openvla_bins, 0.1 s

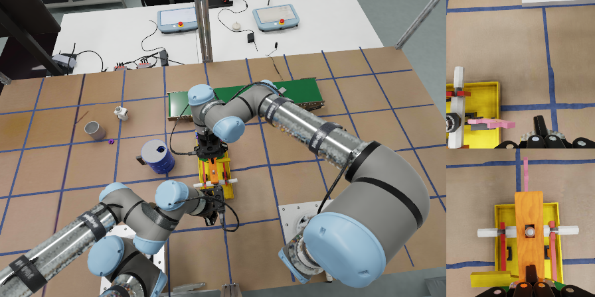R -42 47 889, 4 63 78, -99 11 -3, 0. L -21 225 833, 39 35 85, 11 90 -42, 0. Camera 1019, -2 -42 -91

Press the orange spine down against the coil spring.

128 129 127 128 128 128 0 128 128 128 128 128 128 0
